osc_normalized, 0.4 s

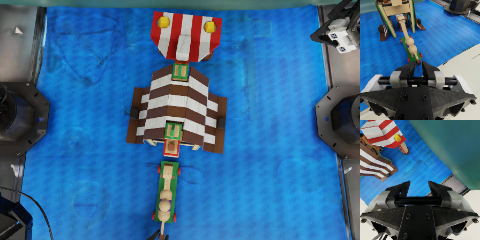R 152 -282 234, 28 34 -90, 76 -65 -1, 57. L -293 52 48, 75 -43 -51, -50 -87 0, 14. Camera -138 9 678, 20 0 -98, 1 -100 0

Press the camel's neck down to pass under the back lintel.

[0.000, 0.000, 0.000, 0.000, 0.000, 0.000, -0.87, -0.004, 0.001, 0.001, 0.000, 0.000, 0.000, 1.00]
